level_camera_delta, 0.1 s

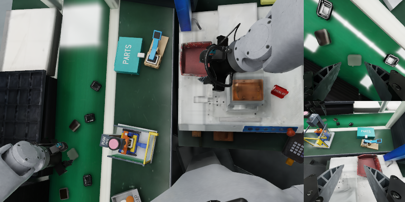R 1 674 182, -57 82 7, 12 0 99, 49. L -507 827 -79, 0 100 1, 59 1 -81, 60. Camera 829, -21 97 14, 98 21 0

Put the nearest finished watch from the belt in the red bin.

R500500500500500500501 L501522496498501500501
